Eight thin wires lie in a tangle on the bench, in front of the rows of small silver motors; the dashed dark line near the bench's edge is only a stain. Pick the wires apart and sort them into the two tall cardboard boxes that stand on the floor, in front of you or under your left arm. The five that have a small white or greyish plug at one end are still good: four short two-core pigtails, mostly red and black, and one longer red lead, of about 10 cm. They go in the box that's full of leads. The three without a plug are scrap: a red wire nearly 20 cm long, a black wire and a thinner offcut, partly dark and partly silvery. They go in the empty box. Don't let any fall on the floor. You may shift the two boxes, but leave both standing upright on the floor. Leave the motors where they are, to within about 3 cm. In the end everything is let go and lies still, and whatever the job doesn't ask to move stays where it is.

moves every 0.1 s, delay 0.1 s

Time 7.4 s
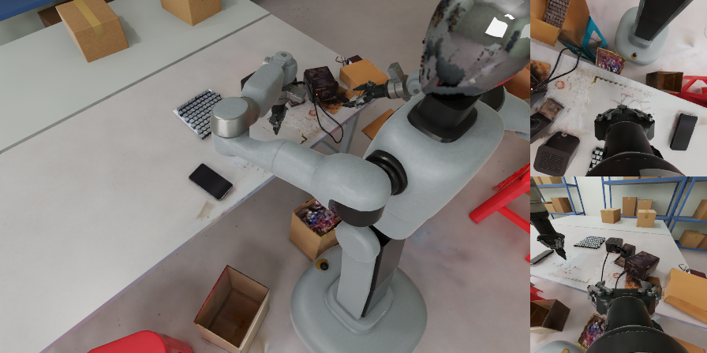C556 R577748514432559544555500584102e701701429 L507760475498600502456500410001e473665393

hold
hold
hold
hold
R495501498499501501460 L495498496
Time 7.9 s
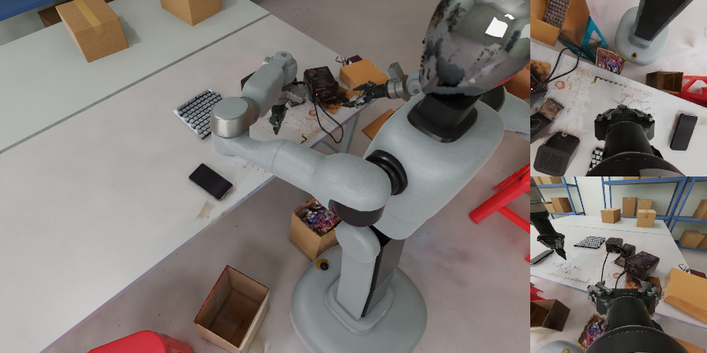C556 R577748514432559544555500584102e700701429 L507760475498600502456500410001e473664392

R491502497499502502460 L491496492
R477505491496504506460e496503511 L478490480e486478481
R466508487494507509460e491510515 L469484470499501500500e481470471
R458512482491507507460 L457481461499498501500
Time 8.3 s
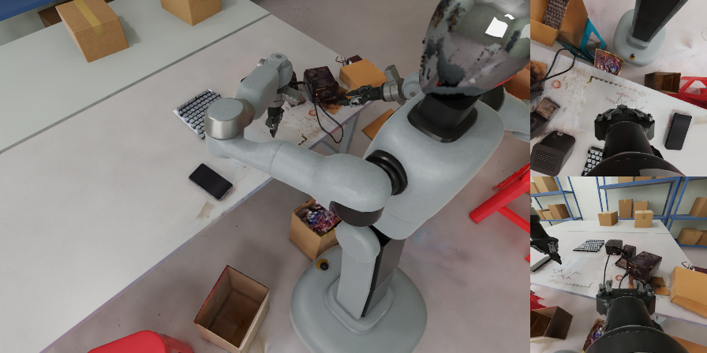C556 R569751512431556547560508579049e697706431 L500757467498600501456500410001e468660384

R452511479489508506469 L458483456499495501500
R450508478488507504484e464538515 L457484453499491500500
R451508476487506503494e462533519 L459484454500489499500e485476449
R456509478488504499500 L457485454501486500500e489476447
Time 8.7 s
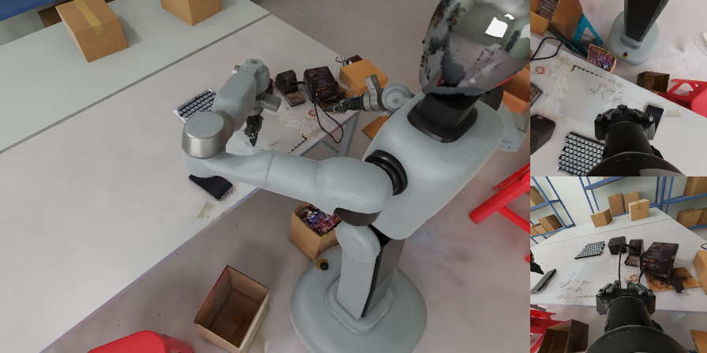C556 R551756504434560545568525569018e684719437 L482751448500600499468499405000e460653364

R457511477487502497500 L456485454501484501500
R459509480488501496500e460513539 L459488452500481500500
R463510482490501493500e460507543 L459489452500479500500
R466511483491500491500 L460492451501477500500
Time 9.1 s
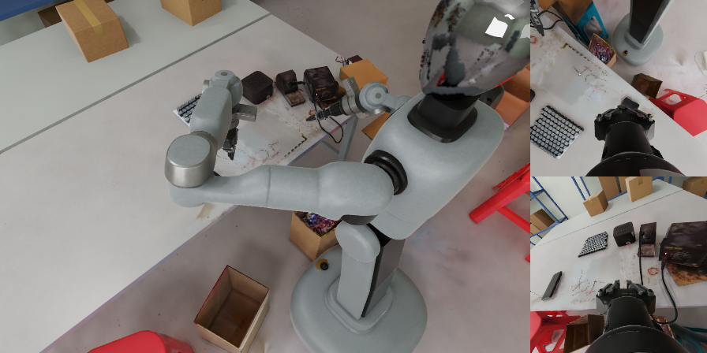C556 R536762495440573534573531561018e666727448 L464745429499600500495500400000e458648342

R465511481490499491500 L462495448501476500500e506495446
R466511481490499490500e446504532 L468500444499477499500e509497448
R467511482491499488500e443500530 L471502444499479499500
R468510483492499486500 L480510441498483498500
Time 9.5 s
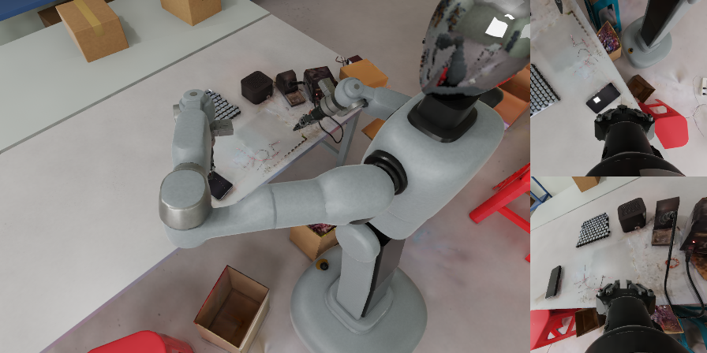C556 R524767486453585521577529557018e645729461 L449745407500600499528499404000e460649321

R468511481492499485500 L485515439497487497500
R468511479493500483500e436466549 L495523441495493496500
R469511479494502481500e434432573 L500529443495497496500
R478508493501502480500 L508540449494501495500
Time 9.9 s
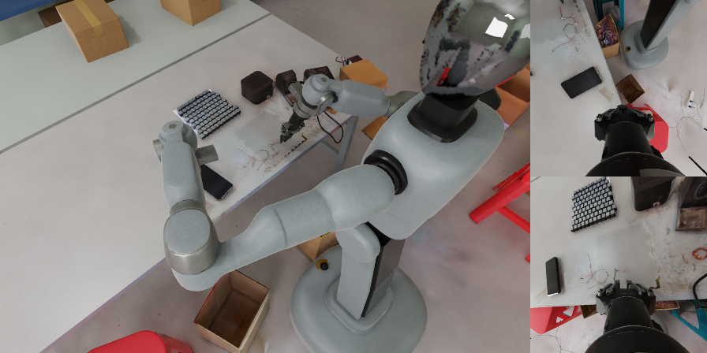C556 R511772475474596508583518553018e619720474 L445754382505600494539492408000e465653305

R481508496503503481500 L510546453494503495500
R486505496503502487500e449453517 L511552462494505496500
R492502502504501493500e469469508 L510557467494505497500
R497501503502501497500 L511561474495505498500
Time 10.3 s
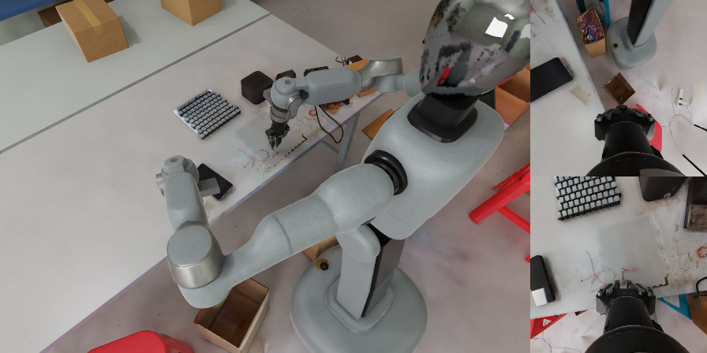C556 R505774473493599511587500550018e600700487 L450774367510598486533483407000e466656303

L510561477495505499500
Re497482508 L510562479495505499500
Re496477510 L509563481496505500500
R501499506 L508563482496504501500e492527526
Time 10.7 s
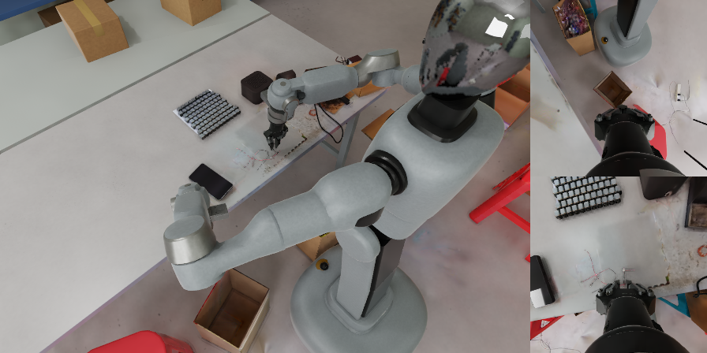C556 R505774473494599512587499550018e597695489 L454800360510598480526478406000e462662313

L508564483497503501500e495533526
Re497482507 L508564487499501501500
Re496478508 L505563488499499503500
R500498504 L503564488499496504500
